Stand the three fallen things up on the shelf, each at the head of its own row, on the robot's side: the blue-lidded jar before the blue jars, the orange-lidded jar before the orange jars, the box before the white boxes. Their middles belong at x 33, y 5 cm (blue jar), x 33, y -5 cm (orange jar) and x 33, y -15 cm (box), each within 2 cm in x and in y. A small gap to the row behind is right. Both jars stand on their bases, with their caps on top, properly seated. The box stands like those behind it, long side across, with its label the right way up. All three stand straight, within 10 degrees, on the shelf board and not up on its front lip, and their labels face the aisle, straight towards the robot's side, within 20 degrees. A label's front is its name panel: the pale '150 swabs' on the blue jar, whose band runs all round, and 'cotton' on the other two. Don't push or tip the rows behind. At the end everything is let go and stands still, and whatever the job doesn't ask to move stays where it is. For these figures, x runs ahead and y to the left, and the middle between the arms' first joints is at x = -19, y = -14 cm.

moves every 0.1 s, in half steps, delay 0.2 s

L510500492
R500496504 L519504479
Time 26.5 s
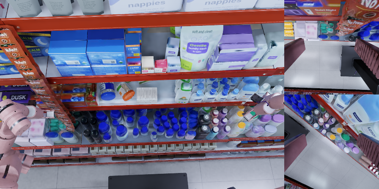C566 R617765353498596527572483567082e651735308 L394765343496597524600503506082e375737296

R500496504 L541504478500506500500e494496504
L559504479500510500500e493490512
L575508485502516500500
L592508494504520500500
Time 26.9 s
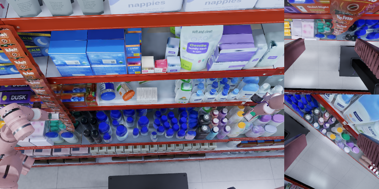C566 R617765353498596527572483567082e651735308 L403765340496597525600503504082e378737298

L598508499504522500500e523488531
L600508501506524498500e515480533
L596508502504520500500
L600508505502514500500
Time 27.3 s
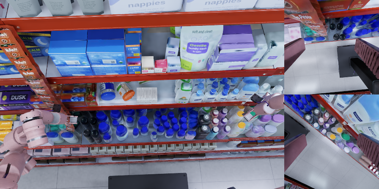C566 R617765353498596527572483567082e651735308 L421766340501595530600502491082e383736303

L609512519504518498500
L615516533506526498500e541482528
L608520545510532498500e527486519
L604524553514536499500
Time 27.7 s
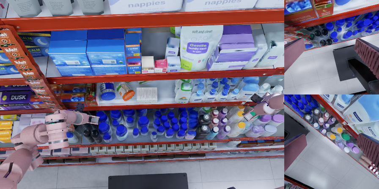C566 R617765353498596527572483567082e651735308 L444767344507594534597501477082e393734309

L604528553516538499500
L604528553518540499500
L604528551520540499500e537516490
L604528551520538501500e545524484
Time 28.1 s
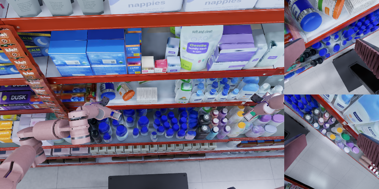C566 R617765353498596527572483567082e651735308 L468771357519589542587504451082e399731312

L606530547518536501500
L606526549520536499500
L592526546520530501500e545512488
L580528542518526503500e551518480
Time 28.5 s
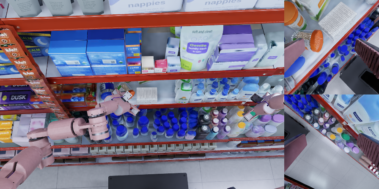C566 R617765353498596527572483567082e651735308 L495775370535580549567515427082e409733311

L549530522508516500500
L518532509
L504520502
L498512496e505514486
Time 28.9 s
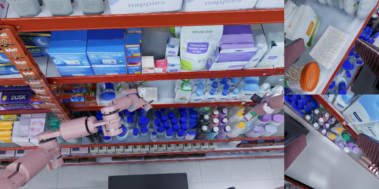C566 R617765353498596527572483567082e651735308 L507778377541575552557524421082e415734310

L496510494e503514486
L496512494
L496510496
L496508496
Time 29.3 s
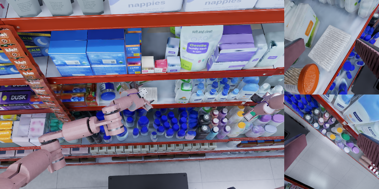C566 R617765353498596527572483567082e651735308 L508780378541575552557524421082e416735308

L496508494
L494508494
L494510496
L496510496
L496510496
L496510494
L496508494
L496508496
L496510496
L494524498
L492538500498496500500
L492550502498494502500e513526471
L494556502496494502500e520528467
L494552498496496500500
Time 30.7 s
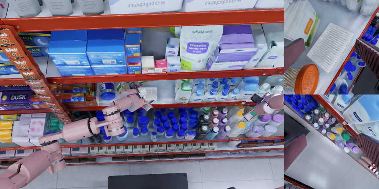C566 R617765353498596527572483567082e651735308 L507783379540575553558524422082e417737307

L496544498
L496530496498486500500
L496518496496474500500
L498514494496470500500
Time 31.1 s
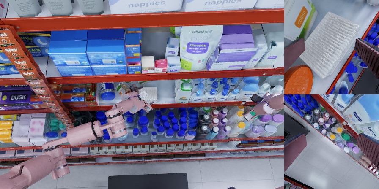C566 R617765353498596527572483567082e651735308 L507791380538574555561525425082e420740303

L498510496498468500500e559506469
L498512496496472500500e555502473
L500514496496474500500
L498510498496478500500
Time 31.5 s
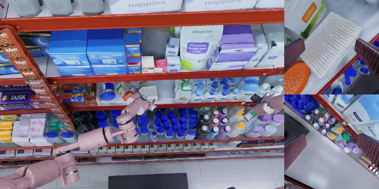C566 R617765353498596527572483567082e651735308 L507791381525574562575525439083e430741298

L498510496496484500500
L498502492498490498500
L498494490
L499486488e493494512
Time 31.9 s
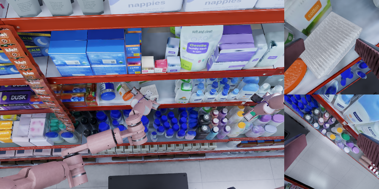C566 R617765353498596527572483567082e651735308 L508791382517574565583524450083e438739296

L499478486e495492514
L501476488
L501482488
L498494490
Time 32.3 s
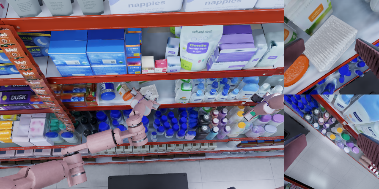C566 R617765353498596527572483567082e651735308 L507786380516575564584524451083e438738297

L496506494
L496510494
L496510494
L496512496
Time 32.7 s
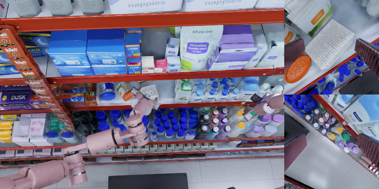C566 R617765353498596527572483567082e651735308 L508783379516575565584524451083e437738298

L494512496
L494510494
L496510494
L496510496
L496510496
L496510496
L494510494
L494510494
L496512496
L496510496
L496510494
L496512494
L494510496
L494500492496506500500
L492492490494510498500
L482502493492526494500
L472512497490542492500
L456516498494558490500
L452512498499570486500
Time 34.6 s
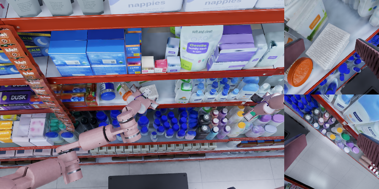C566 R617765353498596527572483567082e651735308 L507781378529576559575520437083e429739300

L450508500499556480500
L456502504499540476500
L478512505497522482500
L490522508496508492500
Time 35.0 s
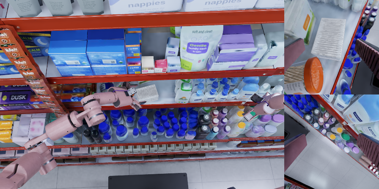C566 R617765353498596527572483567082e651735308 L500782377561570538541512410083e402739305

L500516500
L496508498
L496506496
L496506494
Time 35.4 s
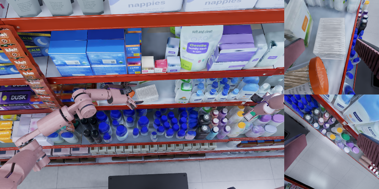C566 R617765353498596527572483567082e651735308 L499784379568566532535510407083e396736307

L496506494
L496506496
L496508496
L496508496
L496506496
L496506496
L496506494
L498504496
L498504498
hold
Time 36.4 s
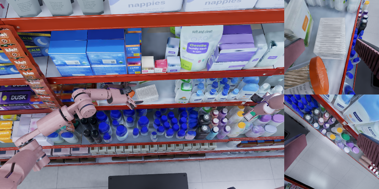C566 R617765353498596527572483567082e651735308 L499784379568566532535510407083e396736307

L506512502
L512520505
L518528507
L522532509
L520526507
L516522505
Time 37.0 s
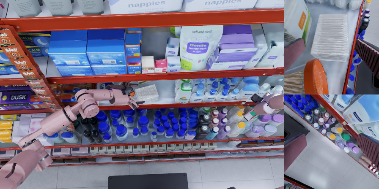C566 R617765353498596527572483567082e651735308 L501789380568566532535509407083e399736307

L510518502
L508514500
L504508500498500500471
L500504498498500500471
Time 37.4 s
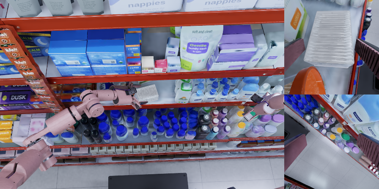C566 R617765353498596527572483567082e651735308 L504793382568566532535509407083e403736308

L498502498500500500479
L500502498500500500483
L500502498500500500483
L498502498500500500483
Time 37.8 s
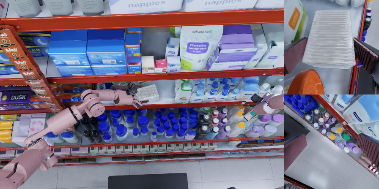C566 R617765353498596527572483567082e651735308 L505793382568566532535509407072e403736308

hold
hold
hold
hold
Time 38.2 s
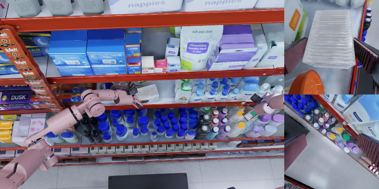C566 R617765353498596527572483567082e650735308 L505793382568566532535509407072e403736308

R486500499500492498500 L500494500
R472500499500484498500 L500486500
R446498498500470496500 L504474492496494496490
R426498495500458492500e495470530 L511466482494490492490
R404496496502446492500e486462539 L530460451479478477490
R396494493502436490500 L548460424466466464490
